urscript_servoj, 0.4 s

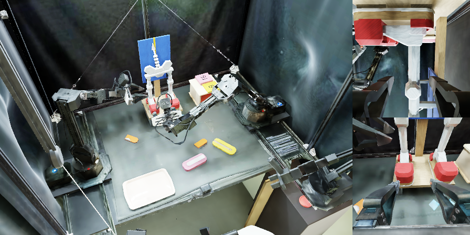R joints 9 43 -24 -67 95 112, 117 45 149, 94 -6 -34, -6 -100 2, 62. L joints 58 2 39 -101 58 131, 240 100 196, -4 -97 -22, 100 -4 0, 52. Camera -826 349 1153, 63 -26 -73, -38 -92 0
servoj([0.1572, 0.7558, -0.4151, -1.1619, 1.6537, 1.9621]) # right
rq_move(0) # right
servoj([1.0049, 0.0276, 0.6843, -1.7612, 1.0168, 2.2796]) # left
rq_move(43) # left

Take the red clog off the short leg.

servoj([0.1504, 0.7703, -0.4363, -1.1646, 1.6487, 1.9538]) # right
servoj([1.0093, 0.0265, 0.6943, -1.7745, 1.0220, 2.2930]) # left
rq_move(47) # left
